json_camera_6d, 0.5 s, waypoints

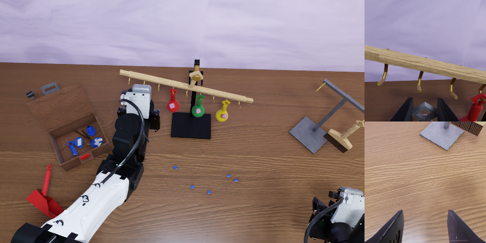R 347 203 654, 15 -38 91, 98 19 -8, 38. L -102 -71 713, 6 -80 60, 100 8 0, 24. Camera 849, 2 -47 -88
{"right": {"position": [0.347, 0.203, 0.654], "rotation": [0.142, -0.907, -0.397, 0.978, 0.190, -0.083], "gripper": 0.038}, "left": {"position": [-0.102, -0.071, 0.713], "rotation": [0.044, -0.594, -0.803, 0.997, 0.076, -0.001], "gripper": 0.024}}

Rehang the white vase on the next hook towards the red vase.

{"right": {"position": [0.347, 0.203, 0.654], "rotation": [0.141, -0.907, -0.397, 0.978, 0.189, -0.084], "gripper": 0.038}, "left": {"position": [-0.104, -0.086, 0.724], "rotation": [0.024, -0.580, -0.814, 0.999, 0.051, -0.007], "gripper": 0.018}}
